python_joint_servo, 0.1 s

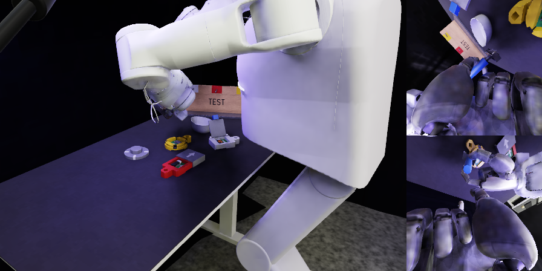R joints 119 -17 -43 75 -46 13 -19, 565 -38 237, -8 12 -99, -100 -1 8, 35, tips -46 -75 199, -43 -116 198, -21 -78 100, -1 -80 94, 19 -83 88. L joints 79 -30 -18 86 -51 -27 -20, 509 -46 132, 8 -79 -61, 96 21 -15, 17, tips -29 89 196, -29 116 197, -12 79 104, 7 80 96, 27 83 87. Camera -261 777 498, 57 -72 -40, -78 -62 0
right.servo_j([2.081, -0.297, -0.750, 1.315, -0.805, 0.222, -0.337])
right.gripper.move(0.035)
right.move_thumb(-0.046, -0.075, 0.199)
right.move_index(-0.043, -0.116, 0.198)
right.move_middle(-0.021, -0.078, 0.100)
right.move_ring(-0.001, -0.080, 0.094)
right.move_little(0.019, -0.083, 0.088)
left.servo_j([1.384, -0.516, -0.308, 1.500, -0.892, -0.472, -0.346])
left.gripper.move(0.017)
left.move_thumb(-0.029, 0.089, 0.196)
left.move_index(-0.029, 0.116, 0.197)
left.move_middle(-0.012, 0.079, 0.104)
left.move_ring(0.007, 0.080, 0.096)
left.move_little(0.027, 0.083, 0.087)

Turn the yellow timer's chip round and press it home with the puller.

right.servo_j([2.194, -0.360, -0.784, 1.483, -1.048, 0.077, -0.203])
right.gripper.move(0.038)
right.move_thumb(-0.046, -0.076, 0.199)
right.move_index(-0.042, -0.116, 0.197)
right.move_middle(-0.021, -0.078, 0.099)
left.servo_j([1.437, -0.610, -0.361, 1.575, -0.992, -0.298, -0.115])
left.gripper.move(0.000)
left.move_little(0.027, 0.082, 0.087)
